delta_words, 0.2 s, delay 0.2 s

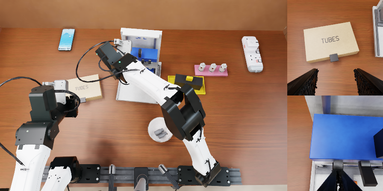R -66 732 489, 12 72 68, 99 -6 -10, 0. L -275 684 297, 0 70 71, 100 -1 1, 41. Camera 886, 0 91 41, 100 0 0

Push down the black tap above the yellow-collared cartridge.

R right 14 up 58 near 4 tipaway 4 ccw 1 tipleft 6 L right 0 tipaway 0 close 1
